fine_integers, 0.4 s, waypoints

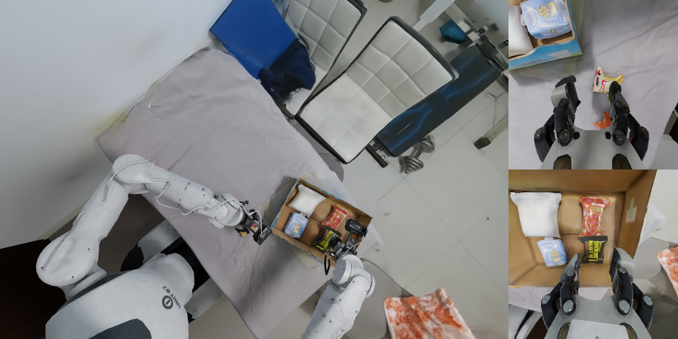R 635 -272 157, 32 13 -94, 41 -91 1, 55. L 397 -16 114, 11 -49 -86, -98 -19 -2, 55. Camera 498 86 1146, 5 7 -100, 78 -62 -1
63534,-27176,15678,-29666,-6373,-5365,5503,39736,-1568,11439,21205,-17619,5959,5506

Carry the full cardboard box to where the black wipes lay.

64312,-29468,15608,-29205,-6302,-6695,5392,43737,-1974,13697,25104,-12427,6585,5450
